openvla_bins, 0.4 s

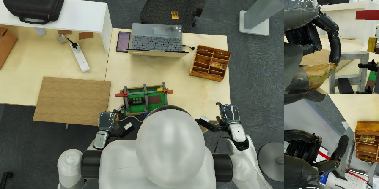R 397 89 1169, -4 -10 99, -8 -99 -10, 58, tips 24 99 131, 18 162 138, 2 107 74, -19 110 78, -39 109 74. L -137 106 1260, 26 -27 93, 23 95 21, 2, tips 56 -120 108, 53 -130 124, 28 -105 67, 7 -114 72, -12 -119 68. Camera 1323, 0 -33 -94

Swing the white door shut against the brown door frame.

128 128 128 128 128 128 166 128 128 128 128 128 128 128 128 128 128 128 128 128 128 128 123 124 129 128 128 128 7 128 128 128 128 128 128 128 128 128 128 128 128 128 128 128
